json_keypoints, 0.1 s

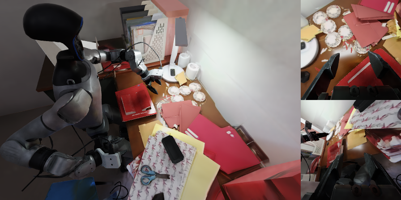R 95 -225 99, 82 34 -45, -6 -74 -67, 47. L 340 28 101, 54 -37 -76, -60 -80 -3, 66. Camera 150 -427 647, 18 57 -80, 95 -30 0
{"right": {"points": [-3.6, -265.9, 153.3, 97.3, -200.4, 121.2, 93.3, -250.0, 76.6]}, "left": {"points": [275.0, 72.4, 191.9, 314.1, -6.2, 99.5, 365.3, 62.6, 102.5]}}

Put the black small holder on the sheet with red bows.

{"right": {"points": [-9.7, -255.9, 143.8, 91.2, -188.7, 116.1, 87.0, -233.9, 68.8]}, "left": {"points": [277.3, 85.8, 194.8, 321.7, 6.9, 105.0, 368.7, 79.1, 106.1]}}
